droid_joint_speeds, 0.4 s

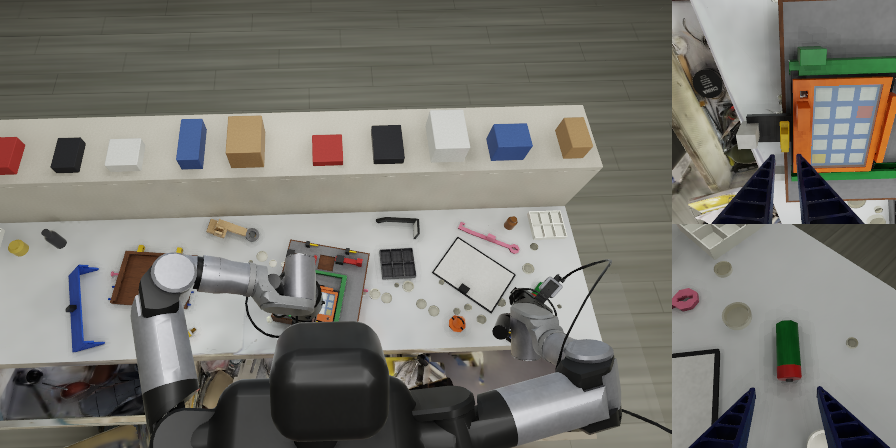R joints -37 -88 82 -92 -8 36 39, 337 -615 56, 50 -50 -71, -71 -71 0, 49. L joints -95 39 -93 -107 -96 -65 101, 292 21 122, 1 0 -100, 97 -23 1, 19. Camera -1 -26 1341, 42 -2 -91, -4 -100 1

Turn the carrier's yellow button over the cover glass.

[0.00, 0.00, 0.00, 0.00, 0.00, 0.00, 0.00, 0.53, 0.06, -0.04, -0.05, 0.06, -0.06, 0.05, 0.01, 0.82]
